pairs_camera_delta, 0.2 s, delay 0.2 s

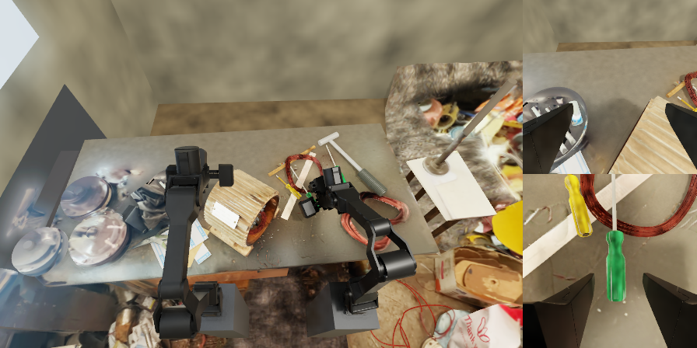R 213 103 1041, -17 13 98, 90 -38 21, 45. L -171 -15 845, 1 -30 95, 100 -1 -1, 86. Camera 990, -3 -54 -84

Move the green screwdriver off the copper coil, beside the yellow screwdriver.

R: position x=-9 y=+3 z=+35 rotation rx=+0.0 ry=-0.3 rz=-0.5 grip=+1
